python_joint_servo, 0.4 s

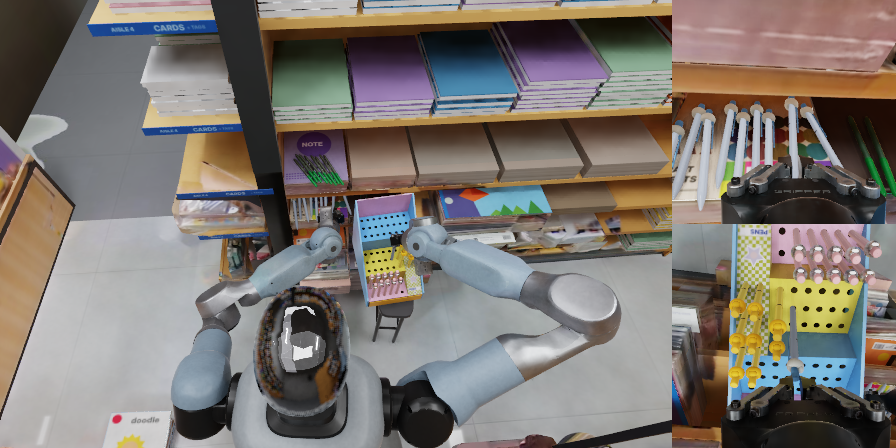R joints -103 -35 67 117 -45 24 -33, 533 -220 210, 56 12 -82, -23 97 -1, 9. L joints 7 -79 34 -73 -78 17 -57, 731 -12 79, 84 -3 -55, 2 -100 9, 9. Camera -141 -49 1286, 55 2 -83, 4 -100 0
right.servo_j([-1.803, -0.605, 1.170, 2.037, -0.782, 0.422, -0.574])
right.gripper.move(0.009)
left.servo_j([0.117, -1.380, 0.586, -1.272, -1.363, 0.301, -0.991])
left.gripper.move(0.009)

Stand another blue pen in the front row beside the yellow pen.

right.gripper.move(0.000)
left.servo_j([0.113, -1.377, 0.586, -1.277, -1.364, 0.300, -0.994])
left.gripper.move(0.000)
